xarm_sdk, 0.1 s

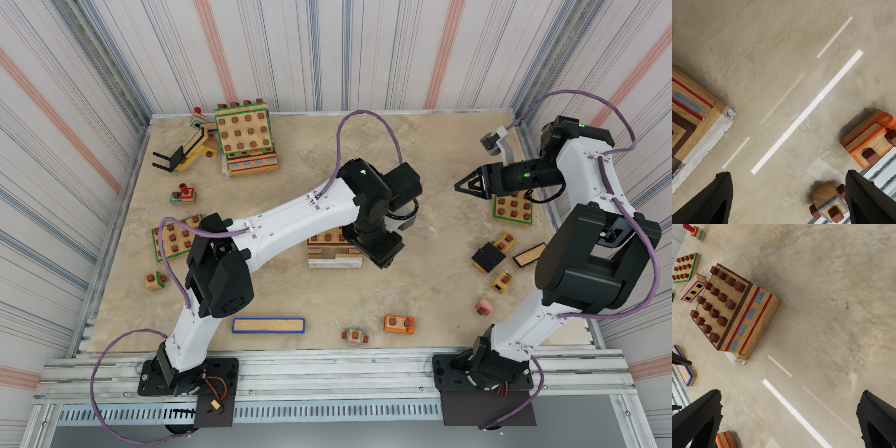R 347 -286 189, 25 73 -63, 48 -66 -58, 69. L 217 -89 131, -4 -18 -98, -73 -66 16, 59. Camera -113 -6 845, 49 0 -87, -2 -100 -1
right.set_servo_cartesian([346.7, -285.7, 188.9, -137.4, -30.8, 10.6])
right.set_gripper_position(642)
left.set_servo_cartesian([216.6, -88.7, 131.1, 171.0, -5.9, -46.8])
left.set_gripper_position(551)

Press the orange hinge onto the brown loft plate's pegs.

right.set_servo_cartesian([340.6, -278.8, 214.9, -134.6, -33.2, 9.1])
right.set_gripper_position(653)
left.set_servo_cartesian([195.5, -109.6, 134.1, 173.0, -12.4, -60.6])
left.set_gripper_position(556)
